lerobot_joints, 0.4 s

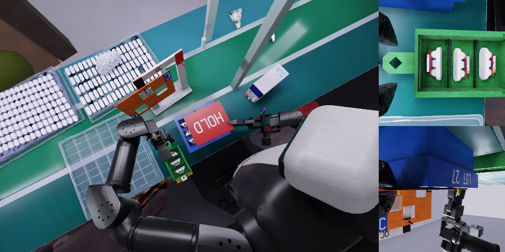R joints 31 -34 6 -102 89 -39 -36, 257 -88 115, 53 85 0, 0 0 100, 4. L joints -68 54 -88 -83 -30 -60 -66, 347 274 68, -20 2 -98, 7 100 0, 53. Camera 227 192 927, 16 -10 -98, -53 -85 0
{"right_j1.pos": 30.7, "right_j2.pos": -34.2, "right_j3.pos": 6.4, "right_j4.pos": -102.3, "right_j5.pos": 89.0, "right_j6.pos": -38.6, "right_j7.pos": -36.4, "right_grip.pos": 4, "left_j1.pos": -67.8, "left_j2.pos": 54.1, "left_j3.pos": -88.3, "left_j4.pos": -83.1, "left_j5.pos": -30.4, "left_j6.pos": -59.9, "left_j7.pos": -66.0, "left_grip.pos": 58}

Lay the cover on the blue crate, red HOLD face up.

{"right_j1.pos": 30.5, "right_j2.pos": -34.1, "right_j3.pos": 6.4, "right_j4.pos": -102.0, "right_j5.pos": 89.1, "right_j6.pos": -38.6, "right_j7.pos": -36.5, "right_grip.pos": 17, "left_j1.pos": -67.8, "left_j2.pos": 54.1, "left_j3.pos": -88.3, "left_j4.pos": -83.1, "left_j5.pos": -30.4, "left_j6.pos": -59.9, "left_j7.pos": -66.0, "left_grip.pos": 59}
